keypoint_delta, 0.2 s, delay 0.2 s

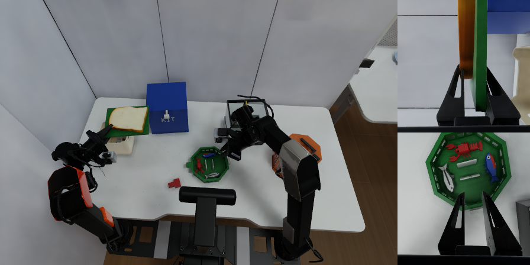R 95 804 436, -53 85 5, 13 2 99, 21. L -320 728 498, 55 0 83, 1 100 0, 18. Camera 933, 0 84 55, 100 0 0

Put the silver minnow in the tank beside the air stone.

R461532494529503445504510454 L500500500500482500500518500
